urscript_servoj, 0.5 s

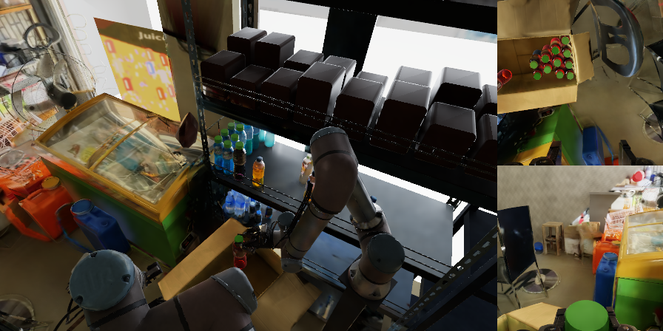R joints -44 -122 -135 -123 -81 4, 488 -52 -39, 75 56 -36, 59 -80 -1, 40. L joints 79 -131 112 -95 -88 -8, 313 387 418, 41 -5 -91, 5 100 -3, 57. Camera -67 361 1055, 56 -48 -67, -65 -76 0
servoj([-0.7746, -2.1360, -2.3603, -2.1540, -1.4161, 0.0759]) # right
rq_move(138) # right
servoj([1.3816, -2.2880, 1.9586, -1.6616, -1.5406, -0.1318]) # left
rq_move(89) # left

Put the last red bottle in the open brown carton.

servoj([-0.9119, -2.3303, -2.2656, -2.0739, -1.8941, -0.1169]) # right
rq_move(255) # right
rq_move(87) # left
